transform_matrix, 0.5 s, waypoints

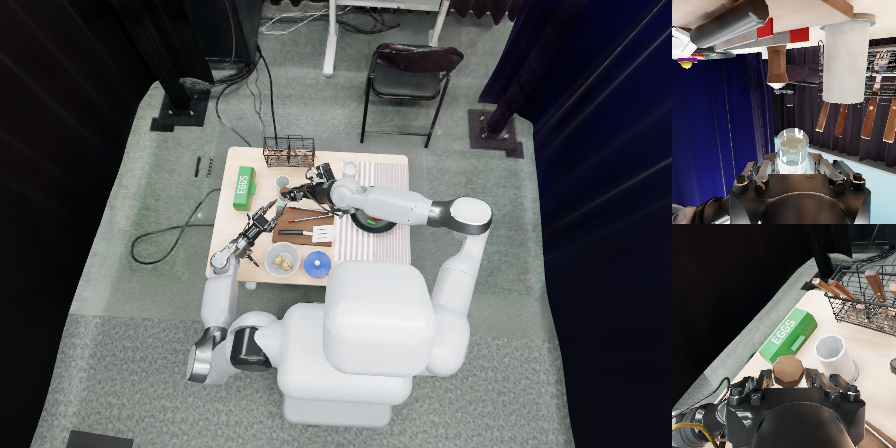R 516 225 222, 27 73 -63, 64 -62 -45, 40. L 495 247 172, 76 -63 17, 64 77 0, 38. Camera -21 28 1351, 35 1 -94, 5 -100 1
right matrix: 0.722 0.637 0.268 0.516 0.280 -0.624 0.730 0.225 0.632 -0.452 -0.629 0.222; gripper: 0.040
left matrix: 0.132 0.640 0.757 0.495 -0.110 0.769 -0.630 0.247 -0.985 0.000 0.172 0.172; gripper: 0.038

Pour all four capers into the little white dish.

right matrix: 0.716 0.642 0.276 0.524 0.284 -0.628 0.725 0.219 0.638 -0.440 -0.631 0.243; gripper: 0.000
left matrix: 0.134 0.643 0.754 0.495 -0.114 0.766 -0.632 0.246 -0.984 -0.001 0.176 0.173; gripper: 0.000
